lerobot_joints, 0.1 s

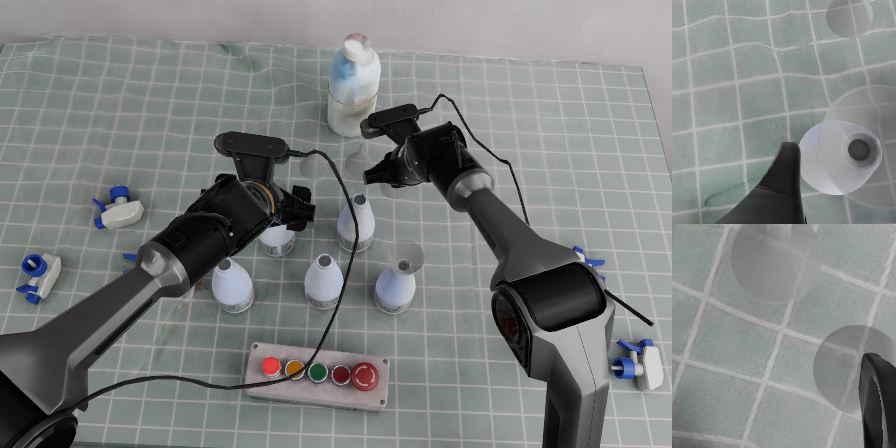R joints 19 124 -99 -5 43 6, 497 -109 52, 40 12 -91, 29 -96 1, 9. L joints -38 94 -75 24 45 -40, 376 80 169, 56 -7 -83, -14 -99 -1, 67. Camera -2 3 861, 44 -2 -90, 2 -100 3
{"right_j1.pos": 19.2, "right_j2.pos": 124.1, "right_j3.pos": -99.0, "right_j4.pos": -4.7, "right_j5.pos": 42.8, "right_j6.pos": 5.6, "right_grip.pos": 9, "left_j1.pos": -38.0, "left_j2.pos": 94.3, "left_j3.pos": -75.2, "left_j4.pos": 23.5, "left_j5.pos": 44.7, "left_j6.pos": -39.7, "left_grip.pos": 67}

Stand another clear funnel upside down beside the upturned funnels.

{"right_j1.pos": 19.2, "right_j2.pos": 124.1, "right_j3.pos": -99.0, "right_j4.pos": -4.7, "right_j5.pos": 42.9, "right_j6.pos": 5.6, "right_grip.pos": 2, "left_j1.pos": -37.1, "left_j2.pos": 95.5, "left_j3.pos": -75.0, "left_j4.pos": 24.2, "left_j5.pos": 42.3, "left_j6.pos": -40.6, "left_grip.pos": 68}
